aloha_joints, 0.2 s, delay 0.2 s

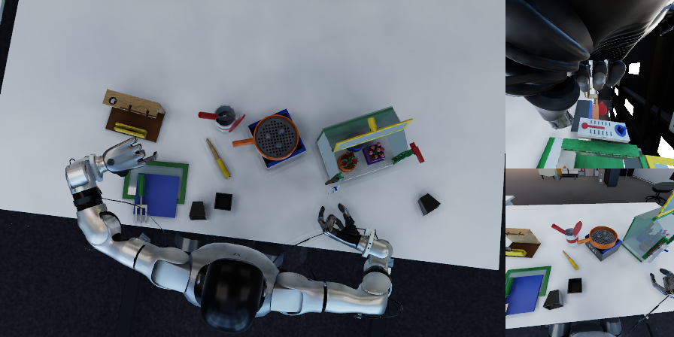R joints -24 -89 91 11 -84 65 -83, 227 -214 47, 92 35 -15, 36 -93 4, 35, tips -13 -73 135, -13 -121 132, 0 -81 80, 14 -82 76, 29 -85 72. L joints -22 74 -7 40 109 -78 89, 258 275 110, 37 -40 -84, 36 -77 53, 42, tips -9 65 136, -11 120 133, -1 80 80, 14 84 74, 31 84 74. Camera 85 -33 1461, 14 3 -99, 20 -98 0
[-0.378, 1.292, -0.126, 0.706, 1.909, -1.363, 1.547, 0.48, -0.009, 0.065, 0.136, -0.011, 0.120, 0.133, -0.001, 0.080, 0.080, 0.014, 0.084, 0.074, 0.031, 0.084, 0.074, -0.424, -1.555, 1.587, 0.193, -1.460, 1.127, -1.455, 0.38, -0.013, -0.073, 0.135, -0.013, -0.121, 0.132, 0.000, -0.081, 0.080, 0.014, -0.082, 0.076, 0.029, -0.085, 0.072]

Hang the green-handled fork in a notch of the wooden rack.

[-0.089, 1.585, -0.289, 0.339, 1.760, -1.001, 1.456, 0.45, -0.009, 0.065, 0.136, -0.011, 0.120, 0.133, -0.001, 0.080, 0.080, 0.014, 0.084, 0.074, 0.031, 0.084, 0.074, -0.308, -1.504, 1.589, 0.161, -1.442, 1.441, -1.381, 0.44, -0.013, -0.073, 0.135, -0.013, -0.120, 0.132, 0.000, -0.081, 0.080, 0.014, -0.082, 0.076, 0.029, -0.085, 0.072]
